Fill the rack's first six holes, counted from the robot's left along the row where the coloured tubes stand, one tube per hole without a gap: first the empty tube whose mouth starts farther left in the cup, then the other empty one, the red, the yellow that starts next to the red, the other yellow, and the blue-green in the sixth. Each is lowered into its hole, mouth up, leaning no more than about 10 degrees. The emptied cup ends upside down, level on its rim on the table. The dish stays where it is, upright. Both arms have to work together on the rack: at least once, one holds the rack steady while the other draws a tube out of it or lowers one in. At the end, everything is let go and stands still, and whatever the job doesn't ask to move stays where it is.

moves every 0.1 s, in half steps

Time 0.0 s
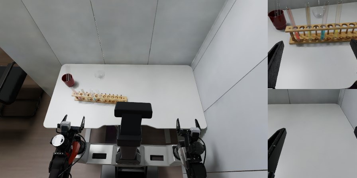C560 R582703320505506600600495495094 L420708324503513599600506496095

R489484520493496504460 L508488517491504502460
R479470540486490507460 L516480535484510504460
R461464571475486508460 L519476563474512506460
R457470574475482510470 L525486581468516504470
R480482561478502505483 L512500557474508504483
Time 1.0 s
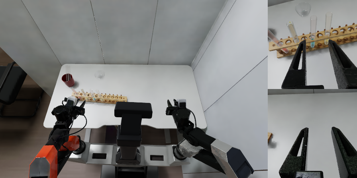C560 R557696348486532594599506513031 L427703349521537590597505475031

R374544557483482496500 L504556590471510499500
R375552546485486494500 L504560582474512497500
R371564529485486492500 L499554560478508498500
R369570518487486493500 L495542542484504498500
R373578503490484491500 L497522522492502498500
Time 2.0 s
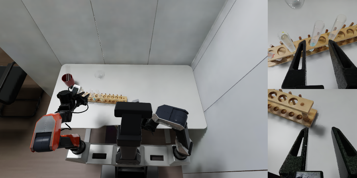C560 R501730352472549582595500533031 L428713364529550582595499467031

R434580510499494496500
R456572534
R480554545
R490540541
R496520524
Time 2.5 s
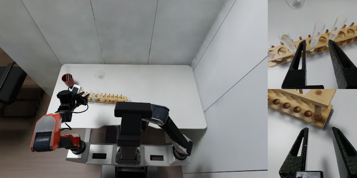C560 R492744358471550581594499534031 L428713364529550582595499467031

R499504510
R501498502
R501496502
hold
hold
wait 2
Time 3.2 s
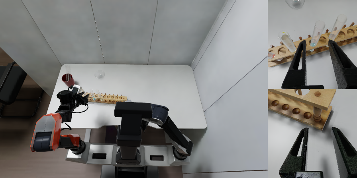C560 R492745359471550582594499534031 L428713364529550582595499467031

hold
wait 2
R492510515 L509512515503500503500
R487518528 L518526527508502508500
R484528537 L527544532504504507500
R484534539 L527552532499504504500
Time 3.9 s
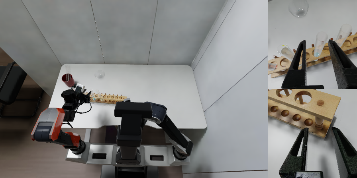C560 R490746364470549582594500534031 L430714370526545586595506468031

R487530536 L523546531
R490526532 L515538529
R491522527 L510524517
R492520523 L505512505
R497514514 L502502500500500500477
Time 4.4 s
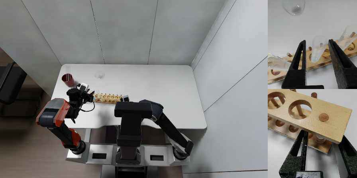C560 R486751371470549582594500534031 L433721375527547584594506466031

R499508504 L501498502502500500477
R500506500 L502500500500500500489
R500506498 L502500500500500500492
R500504498 L500500500500500500492
R500506498 L500500500500500500492
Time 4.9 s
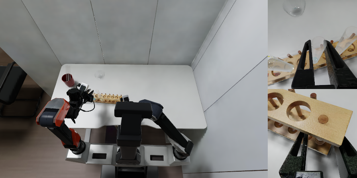C560 R486752372471549582594500534031 L433721375527546584594506466017

R500504498498498500477 L497480505495500497490
R498504500498498500477 L491456510491500494490
R500500500500500500490 L491416510496506493490
R500500500500500500492 L496384509501510494490
R500500500500500500492 L509386504505512497490
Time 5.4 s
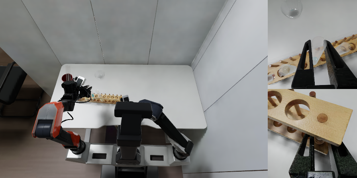C560 R486752372470550581594500534017 L432709377533553578592499462017

R500500500500500500492 L520402501507512498490
L534448496504512499490
L545478493504512499490
L529498493502508499490
L512498495
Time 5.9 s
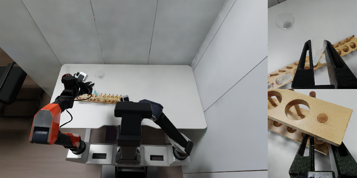C560 R486752372470550581594500534017 L439700376540550577589500454017

hold
L500496500
L500496500
L500496500
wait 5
L499506498
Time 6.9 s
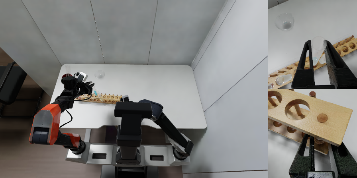C560 R486752372470550581594500534017 L439699376540550577589500454017

L495512497499500498490
L495524495
L497532497
L495546495499500496490
L490556491500500492490
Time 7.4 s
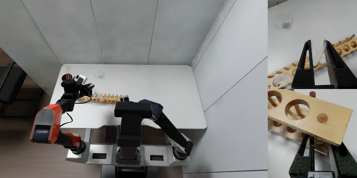C560 R486752372470550581594500534017 L438703375542547578588499453017

L488570491500498494490
L489574495499498496490
L497568497
L498560500492500500490
L501546502494500500490
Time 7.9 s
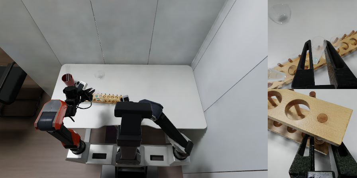C560 R486752372470550581594500534017 L437717374543544579589496454017

L501538504
L501526502
L500516500
L500506500498500500514
L500504500498500500505
